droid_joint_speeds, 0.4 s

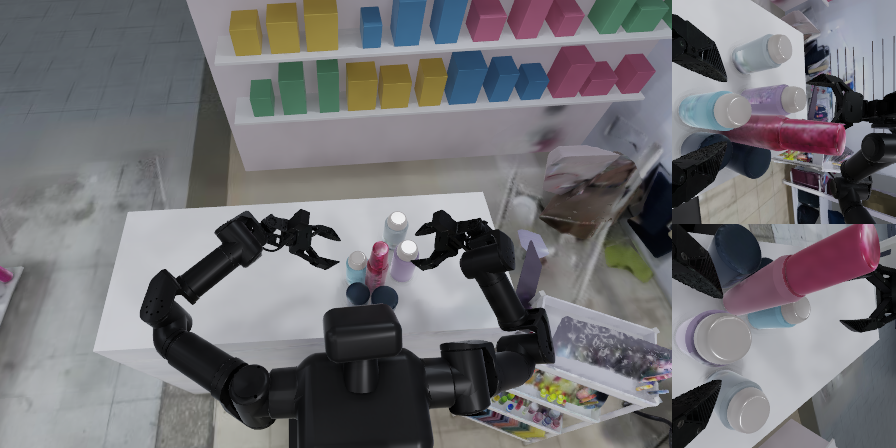R joints -20 -46 1 -126 -2 58 85, 436 -209 179, 22 67 -71, 95 -30 1, 95. L joints 101 124 103 -108 57 24 -51, 428 14 208, -9 -85 -52, -99 11 0, 74. Camera -125 40 1302, 52 -1 -86, -6 -100 -2

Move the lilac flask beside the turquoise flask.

[0.00, -0.01, 0.07, 0.01, -0.07, -0.01, -0.13, 0.00, 0.00, 0.00, 0.00, 0.00, 0.00, 0.00, 0.00, 0.22]
